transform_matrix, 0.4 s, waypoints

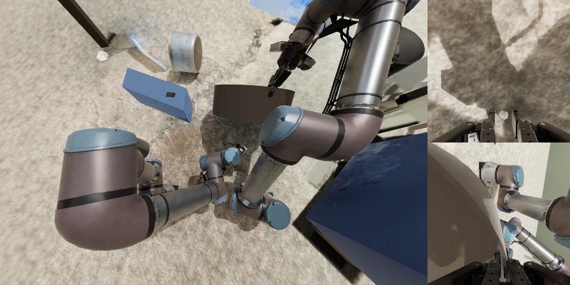R 489 -221 396, -78 41 -47, -52 -2 85, 6. L 250 -127 6, 5 -13 -99, 94 35 0, 26. Camera 152 -31 837, 25 5 -97, 6 -100 -4
right matrix: -0.341 -0.518 -0.784 0.489 -0.912 -0.020 0.410 -0.221 -0.228 0.855 -0.466 0.396; gripper: 0.006
left matrix: -0.343 0.938 0.049 0.250 0.929 0.346 -0.130 -0.127 -0.139 0.001 -0.990 0.006; gripper: 0.026

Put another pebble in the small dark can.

right matrix: -0.340 -0.533 -0.775 0.491 -0.911 -0.018 0.412 -0.221 -0.233 0.846 -0.479 0.392; gripper: 0.000
left matrix: -0.335 0.941 0.046 0.250 0.932 0.339 -0.127 -0.126 -0.136 0.000 -0.991 0.007; gripper: 0.024
